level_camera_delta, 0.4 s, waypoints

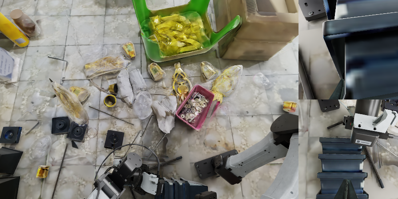R 111 562 -159, -61 79 8, 2 -9 100, 0. L 41 715 -115, 82 56 -15, -17 -1 -98, 6. Camera 765, 0 96 29, 100 0 0

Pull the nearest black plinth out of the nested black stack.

R495530478499502507500 L501510498501500508494
